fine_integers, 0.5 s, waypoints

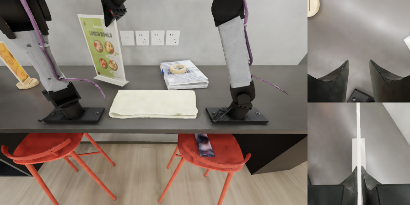R 255 202 295, 37 80 -48, 91 -42 -1, 4. L 197 493 213, 54 30 -79, 49 -87 0, 33. Camera -328 2 343, 77 1 -64, 1 -100 0
25460,20168,29483,-19520,-12389,-11505,413,19700,49323,21311,-27284,-7159,-9457,3312

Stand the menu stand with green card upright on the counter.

25458,20368,28883,-19541,-12202,-11738,0,19703,49324,21306,-27280,-7158,-9463,3326
